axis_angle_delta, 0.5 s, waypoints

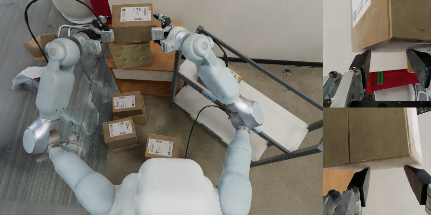R 727 68 747, 75 53 -40, 45 3 89, 47. L 709 249 751, 82 -38 -43, -48 -4 -88, 47. Camera 46 26 1519, 34 0 -94, 3 -100 1

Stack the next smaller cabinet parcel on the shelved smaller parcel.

right position: -8.8 -9.4 5.3; rotation: 0.91 -0.15 0.39 8.0; gripper: 4.7
left position: -4.8 -10.9 5.3; rotation: 0.00 -0.06 -1.00 13.1; gripper: 4.6
